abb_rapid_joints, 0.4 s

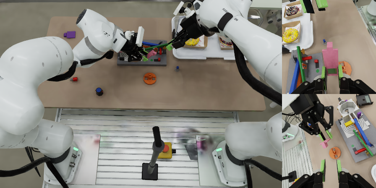R joints 1 -24 20 -135 53 116 -65, 393 -92 250, -4 64 -77, 89 -33 -32, 27. L joints -9 -14 -22 -138 -67 134 114, 390 19 171, -3 -70 -71, -99 12 -8, 27. Camera -208 25 1051, 42 1 -91, 2 -100 0
T_ROB_R: MoveAbsJ [0.6,-23.5,20.3,-135.0,53.4,115.5,-64.9], vmax, fine, tool0;
T_ROB_R: g_MoveTo 27.5;
T_ROB_L: MoveAbsJ [-9.5,-14.1,-22.4,-138.1,-66.9,134.3,114.3], vmax, fine, tool0;
T_ROB_L: g_MoveTo 27.2;

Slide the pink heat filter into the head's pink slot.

T_ROB_R: MoveAbsJ [4.0,-25.0,17.0,-139.3,62.4,118.6,-86.4], vmax, fine, tool0;
T_ROB_R: g_MoveTo 27.8;
T_ROB_L: MoveAbsJ [-10.0,-13.1,-20.6,-138.3,-74.5,132.4,116.1], vmax, fine, tool0;
T_ROB_L: g_MoveTo 0.0;
